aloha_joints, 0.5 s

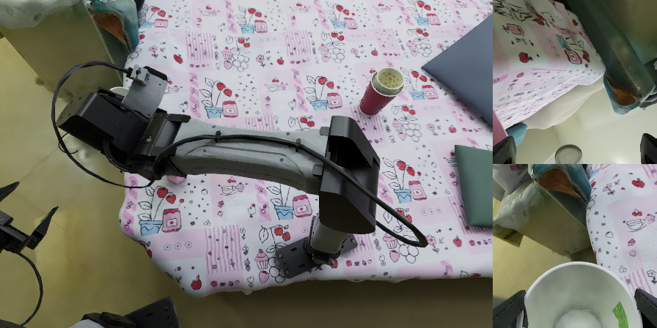R joints 52 102 83 -21 46 69, 390 66 695, 89 -2 -45, -30 -77 -56, 72. L joints 42 91 47 -28 62 -79, 314 312 569, 70 -56 -45, 71 52 47, 83. Camera 5 19 1161, 35 -23 -91, -39 -92 8
[0.732, 1.581, 0.815, -0.485, 1.080, -1.381, 0.85, 0.902, 1.783, 1.455, -0.363, 0.797, 1.211, 0.73]

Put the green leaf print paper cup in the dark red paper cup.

[0.732, 1.581, 0.815, -0.485, 1.080, -1.381, 0.86, 0.801, 1.609, 1.311, -0.392, 0.855, 1.105, 0.71]
